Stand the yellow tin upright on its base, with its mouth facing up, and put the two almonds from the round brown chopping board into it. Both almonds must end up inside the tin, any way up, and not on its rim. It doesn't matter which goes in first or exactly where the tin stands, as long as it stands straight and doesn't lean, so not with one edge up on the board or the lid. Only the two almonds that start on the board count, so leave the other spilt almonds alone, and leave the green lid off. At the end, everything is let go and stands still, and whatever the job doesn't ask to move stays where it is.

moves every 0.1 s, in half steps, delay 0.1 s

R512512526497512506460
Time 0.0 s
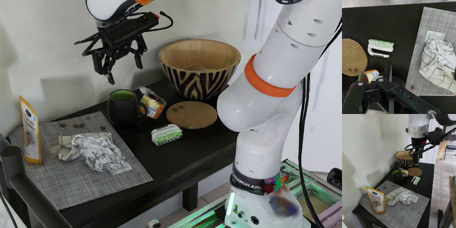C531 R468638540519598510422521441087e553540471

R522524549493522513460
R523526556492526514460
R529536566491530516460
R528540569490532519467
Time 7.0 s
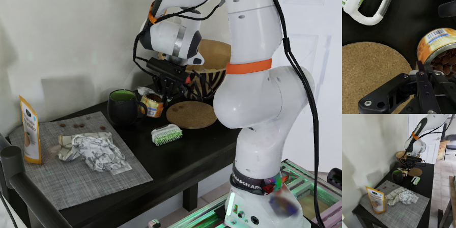C531 R491697608485599506412484544005e526554524

R507486476516500466495
R506490478512500475495
R512494484509500479495
R517498489507502480495
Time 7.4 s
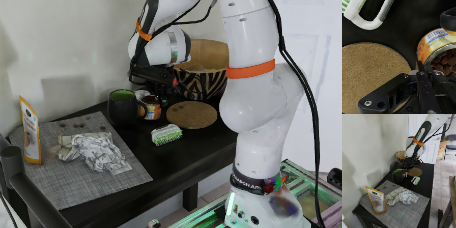C531 R489697606497599512410493543005e521553520

R512502489509502479495
R510506490507500483495
R511506492504500486495
R514504497502500492495
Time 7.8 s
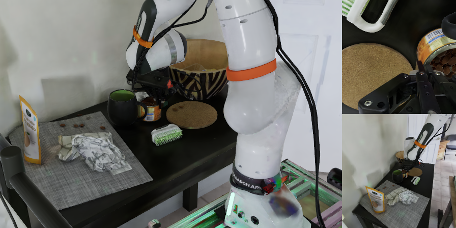C531 R488697604505599515410498544005e518554517

R519500501502500495495
R519498501
R519496501
R516496500
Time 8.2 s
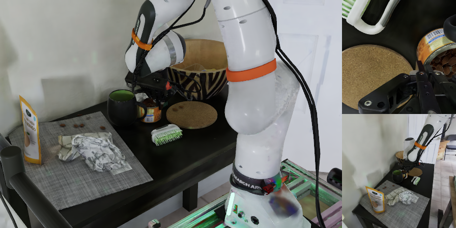C531 R489697605507599516410499544005e517554517

R513498500
R510498497
R504498495
R500498496
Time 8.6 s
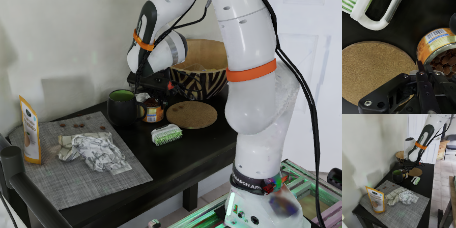C531 R491698605508598516410500544005e517554517

R498496496
R499496498
R499496498
R500496500
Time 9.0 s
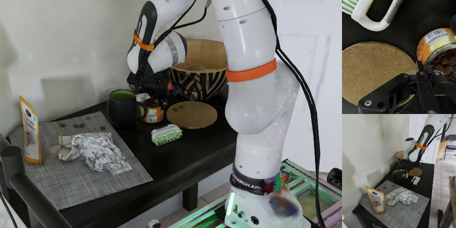C531 R491697605508598516410500544005e517554517

R499496498
R499496498
hold
hold
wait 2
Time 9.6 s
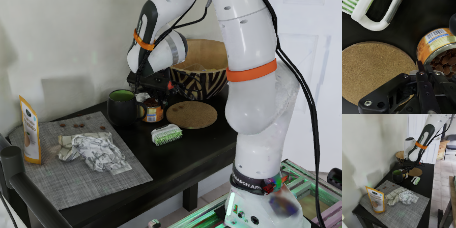C531 R491697604507598516410500544005e517554517

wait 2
R499506503
R497512504
R497512504500500500519
R497510504500500500519
R497510504500500500517
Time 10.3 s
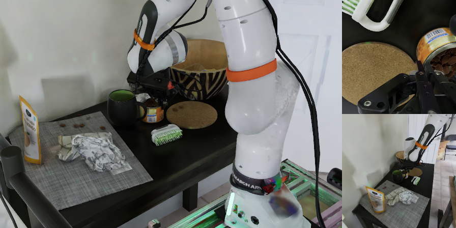C531 R491697604507598516410500544016e517553517

R497508504500500500508
R497478504
R497448504
R513438520506514494510
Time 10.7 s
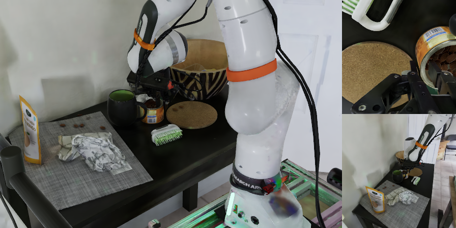C531 R490695605507598517410499544024e518553516

R531438531510528490510
R546474543513538486507
R554510553514542483500
R539524543510532485500
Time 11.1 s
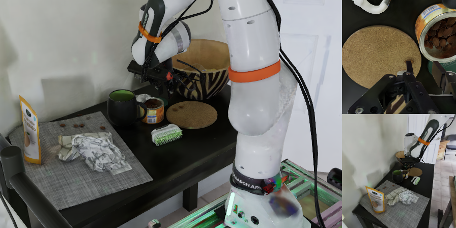C531 R497688610514597522419498559034e519551514

R539546551511532483500
R537558560515534481500
R529552557513528482500
R526556556511522483500
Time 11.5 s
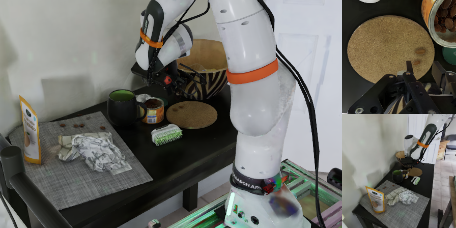C531 R503693614522595523429500570034e514555515

R520554553510518485500
R519552551509516488500
R517550548510514490500
R512544543510512493500
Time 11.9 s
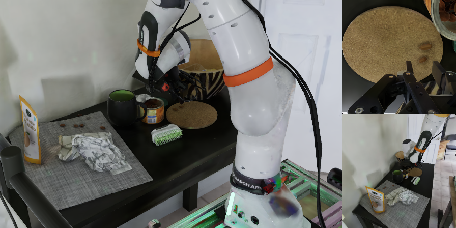C531 R507699618530592524435501576034e507561519

R507540537506508494500
R505538534505504497500
R501534531
R502534529
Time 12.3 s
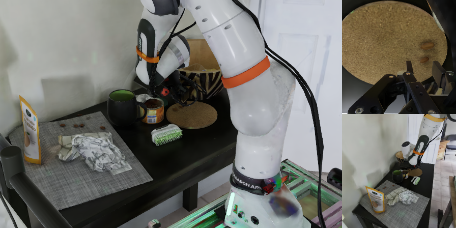C531 R508702620531592525437500578034e504564520

R501536527
R500536525
R496532522
R494528522
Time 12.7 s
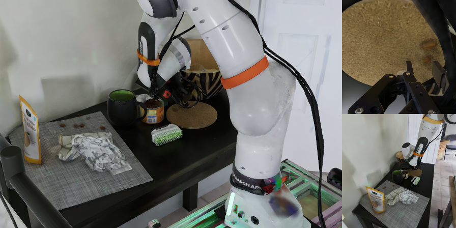C531 R509704621532591526437500578034e503565521

R493524520
R490522519
R492520518
R492522518
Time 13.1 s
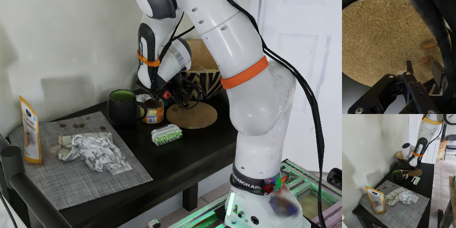C531 R509705621532591526438500578034e503567522

R495520516
R498514513
R499508507
hold
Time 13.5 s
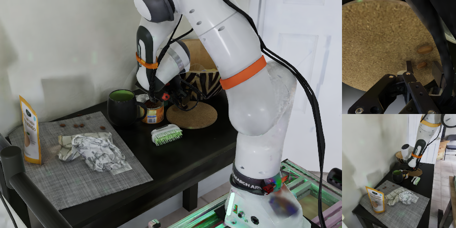C531 R508707623532591526438499578034e502569523

hold
hold
R500502496
R500500496
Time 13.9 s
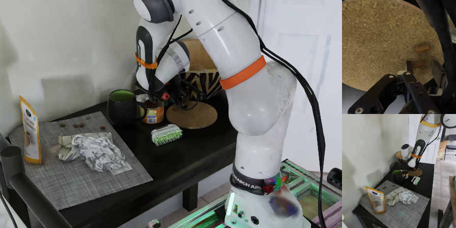C531 R508707624532591526437499578034e502569524

R501500497
R501500497
R501500497
R501500497
R501500497
R501500497497500499465
R501502497497500499465
R500502496497500499469
R500502496500502500480
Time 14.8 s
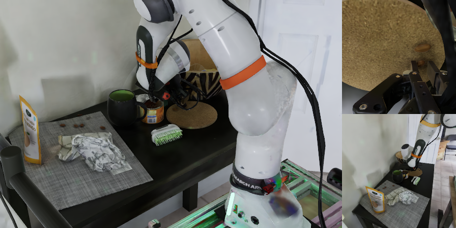C531 R509707624532591526437500578012e502569524

R499498494500502500488
R499496494500502500488
R499496494500502500488
R499496494
R499496494
R499496494
R499498494
R499498494
R499498494
R493480488
R487464484
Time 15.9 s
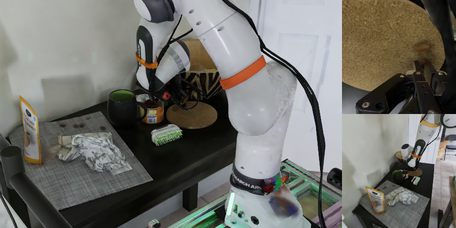C531 R508707624532591526437499578012e502568523

R471432472496502505490
R458402464491504509490
R439388455487506514490
R428386446485508519490
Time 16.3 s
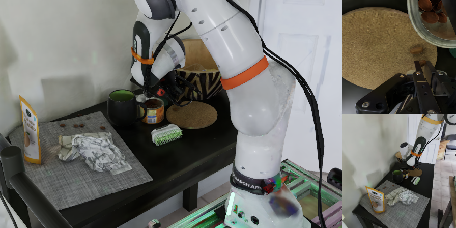C531 R502699620530592523438500579012e504564519

R420408445485508519490
R419432446485508519490
R430456454488506516490
R438490465491506512490
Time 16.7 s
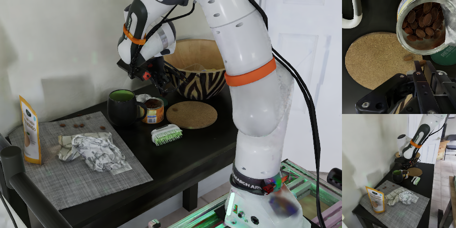C531 R488688611521597515441500581012e510556514

R445516475492506511490
R465530490495506507490
R484538504
R500530516
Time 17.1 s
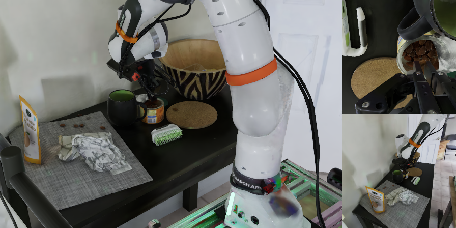C531 R482692605517598511443501582012e510556513

R503522526
R500510530504500500514
R498502530505498502512
R496496530505498502512
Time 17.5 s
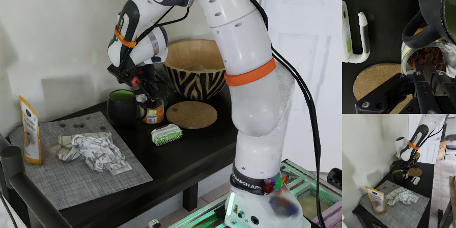C531 R483695605518598510443502582022e509557514

R497494529
R497472529
R500452525
R528446530503496501516
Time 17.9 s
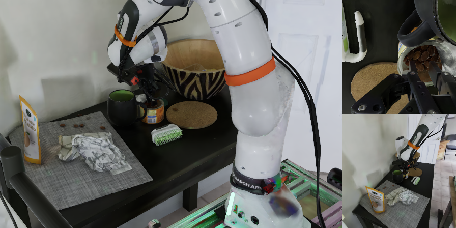C531 R481693608517598512443500583026e510557515

R558444535502494499516
R569452531499492498513
R579482528498490496500
R582512521496490497500
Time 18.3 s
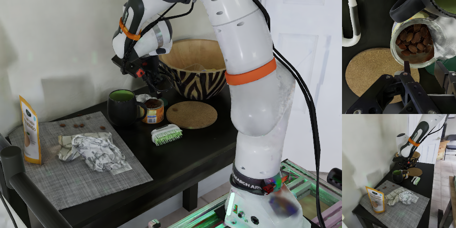C531 R488688613516598513443499582040e512556516

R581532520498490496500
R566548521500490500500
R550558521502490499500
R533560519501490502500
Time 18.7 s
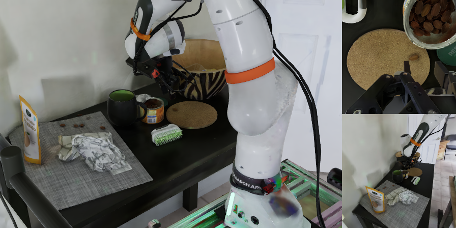C531 R498694615517598512441501580040e513557519

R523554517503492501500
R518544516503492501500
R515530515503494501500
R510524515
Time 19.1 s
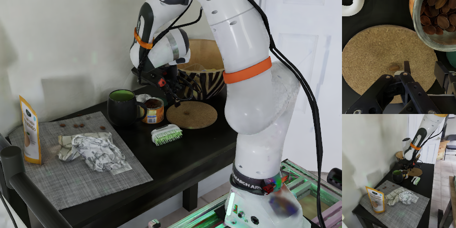C531 R501702616517598512439501579040e512560523

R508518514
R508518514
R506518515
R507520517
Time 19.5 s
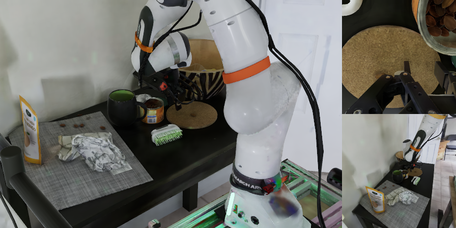C531 R502704616517598512439501579040e511562525

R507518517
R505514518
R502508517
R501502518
